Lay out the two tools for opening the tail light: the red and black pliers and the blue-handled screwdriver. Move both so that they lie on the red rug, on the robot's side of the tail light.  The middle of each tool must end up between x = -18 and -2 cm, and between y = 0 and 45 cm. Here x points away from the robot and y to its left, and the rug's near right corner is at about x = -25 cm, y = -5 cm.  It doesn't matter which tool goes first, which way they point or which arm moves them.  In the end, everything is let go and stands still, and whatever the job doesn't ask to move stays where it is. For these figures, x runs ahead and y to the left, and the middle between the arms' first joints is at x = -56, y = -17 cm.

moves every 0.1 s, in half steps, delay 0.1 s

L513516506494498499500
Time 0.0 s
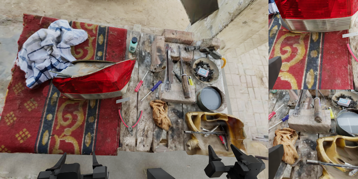C572 R601638238497561579600502502086 L476642232496565576600500506086

L528532511489496498500
L547550518481494496500
L556560521476492496500
L569576527472490497460
L579586530468488494460
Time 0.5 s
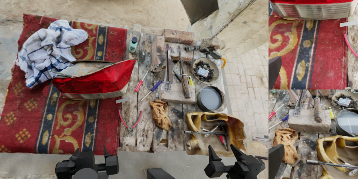C572 R601638238497561579600502502086 L487655236493576564599500511072

L585594533465486494469
L590598533464486492491
L591600534464486492509
L594598535462486493500
L585590533465486494500
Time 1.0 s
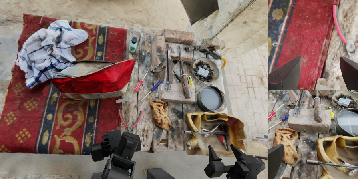C572 R601638238497561579600502502086 L507677243490591539597501522041

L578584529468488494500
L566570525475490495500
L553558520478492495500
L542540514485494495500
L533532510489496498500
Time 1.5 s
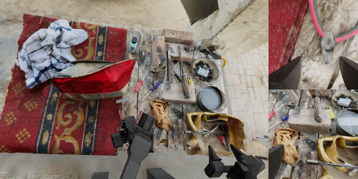C572 R601638238497561579600502502086 L525697249491599514595504532041

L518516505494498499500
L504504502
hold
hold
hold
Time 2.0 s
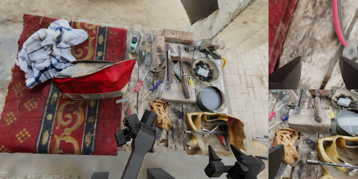C572 R601638238497561579600502502086 L526699250491599512594505533041

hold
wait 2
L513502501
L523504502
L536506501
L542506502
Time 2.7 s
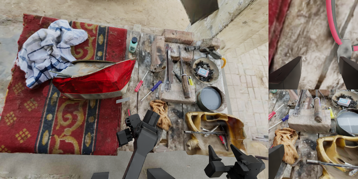C572 R601638238497561579600502502086 L530699250491599512595505532041

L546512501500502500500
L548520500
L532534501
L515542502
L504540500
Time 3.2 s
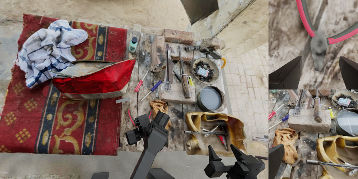C572 R601638238497561579600502502086 L539705250491599512595505531041

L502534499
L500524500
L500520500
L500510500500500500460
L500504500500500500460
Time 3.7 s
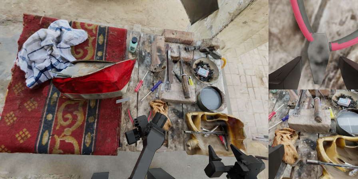C572 R601638238497561579600502502086 L540712250491599512595505531034

L499500498500500500474
L499500498500500500485
L499502498500500500486
L500502500500500500486
L496488500504500502490
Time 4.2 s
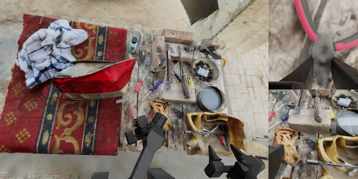C572 R601638238497561579600502502086 L539712250491599512595504531015

L494478502509500504490
L491470501512500504490
L493460500514500503490
L492462498508500502490
L491464496
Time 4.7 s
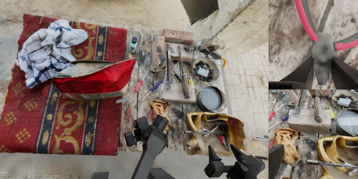C572 R601638238497561579600502502086 L538706250488598519595505531015

L496478498
L498490501
L499498503
L501496502
L501496502
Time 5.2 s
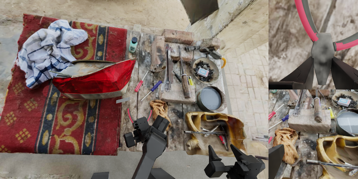C572 R601638238497561579600502502086 L537703249488597519595506532015

L504496502
hold
L501496502
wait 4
L479498501
L461500499500498500490
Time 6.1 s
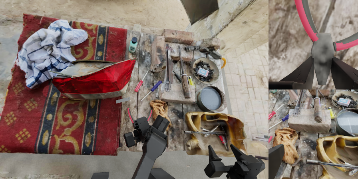C572 R601638238497561579600502502086 L536702249488597520595505531015

L437502498497494499490
L425500498497492499490
L407502495496492498490
L395500496496492498490
L381502495496492498490
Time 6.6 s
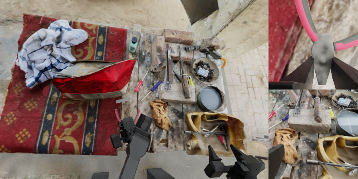C572 R601638238497561579600502502086 L516702249489598516593504537015

L373502494494490499490
L370502493494490499490
L369500496496490498490
L376502496496490498490
L378502495496490498490
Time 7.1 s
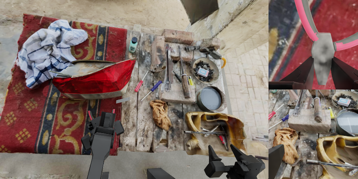C572 R601638238497561579600502502086 L484702248490599512589504545015

L397514495497492499490
L414526496497494499490
L444540498
L463546498
L483540499
